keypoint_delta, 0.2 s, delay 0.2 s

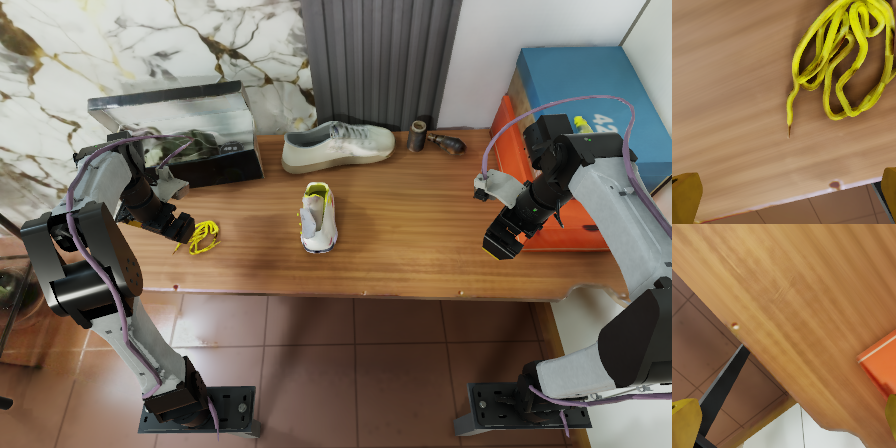R 298 668 379, -13 99 9, 64 1 77, 94. L -393 761 440, -2 100 1, 94 2 -35, 93. Camera 844, -2 86 51, 100 3 0

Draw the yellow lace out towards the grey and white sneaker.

R500500500497500496503500503 L500518499508498493500503498
